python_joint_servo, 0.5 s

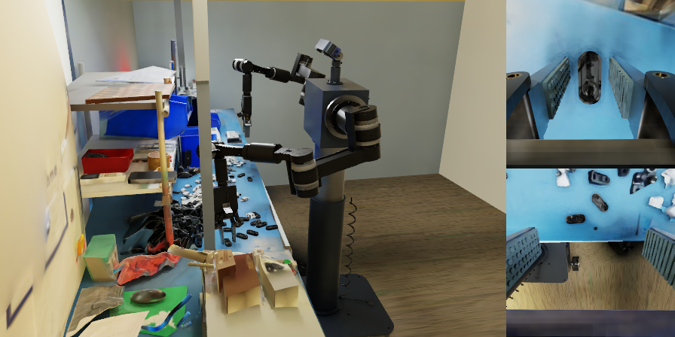R joints 18 5 -113 98 104 28, 324 -430 233, 2 1 -100, 1 -100 -1, 84. L joints 10 73 -59 104 -94 33, 458 274 23, -7 24 -97, 96 26 0, 36. Camera 521 1776 857, -10 -93 -34, -99 10 0
right.servo_j([0.307, 0.084, -1.968, 1.712, 1.823, 0.494])
right.gripper.move(0.084)
left.servo_j([0.183, 1.271, -1.023, 1.824, -1.644, 0.571])
left.gripper.move(0.036)

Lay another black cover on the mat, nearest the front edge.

left.servo_j([0.099, 1.129, -1.232, 1.673, -1.636, 0.254])
left.gripper.move(0.045)
